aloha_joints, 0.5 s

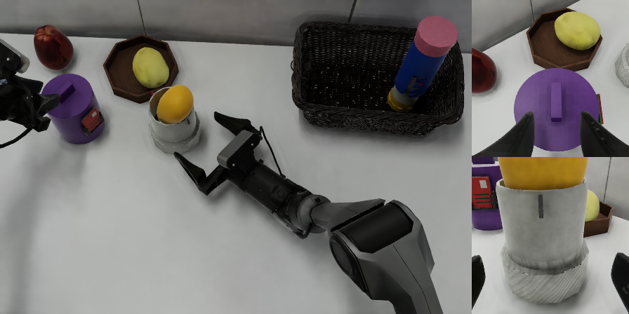R joints 34 147 -78 -25 -60 12, 454 79 51, 59 80 -9, 81 -59 0, 99. L joints 19 107 -72 -55 40 93, 465 326 152, 59 -39 -71, -55 -83 0, 33. Camera 16 -16 951, 41 3 -91, 7 -100 0
[0.330, 1.867, -1.249, -0.956, 0.706, 1.625, 0.33, 0.587, 2.561, -1.367, -0.434, -1.048, 0.204, 0.99]

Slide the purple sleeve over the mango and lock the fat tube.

[0.330, 1.867, -1.249, -0.956, 0.706, 1.625, 0.32, 0.589, 2.584, -1.393, -0.448, -1.005, 0.216, 1.00]
